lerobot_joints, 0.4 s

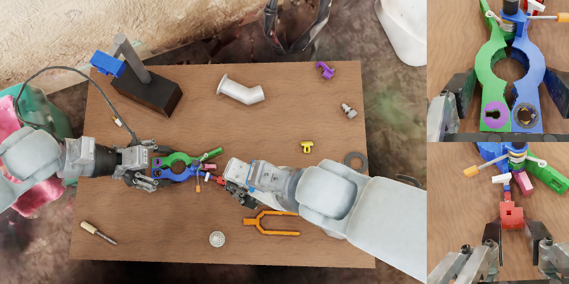R joints -31 28 -60 99 32 -8 -11, 289 -131 116, 20 57 -79, 95 -32 1, 21. L joints 53 -55 19 -83 -3 4 42, 318 -20 113, 6 -76 -64, -100 -8 0, 63. Camera 147 -199 967, 26 11 -96, 3 -99 -11
{"right_j1.pos": -30.8, "right_j2.pos": 28.2, "right_j3.pos": -60.0, "right_j4.pos": 98.8, "right_j5.pos": 31.6, "right_j6.pos": -7.8, "right_j7.pos": -11.5, "right_grip.pos": 21, "left_j1.pos": 53.4, "left_j2.pos": -55.5, "left_j3.pos": 19.0, "left_j4.pos": -83.1, "left_j5.pos": -3.2, "left_j6.pos": 4.1, "left_j7.pos": 42.5, "left_grip.pos": 62}

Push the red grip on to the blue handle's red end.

{"right_j1.pos": -30.5, "right_j2.pos": 29.9, "right_j3.pos": -59.8, "right_j4.pos": 98.8, "right_j5.pos": 32.0, "right_j6.pos": -9.6, "right_j7.pos": -10.9, "right_grip.pos": 7, "left_j1.pos": 53.4, "left_j2.pos": -55.5, "left_j3.pos": 19.0, "left_j4.pos": -83.1, "left_j5.pos": -3.2, "left_j6.pos": 4.1, "left_j7.pos": 42.5, "left_grip.pos": 48}
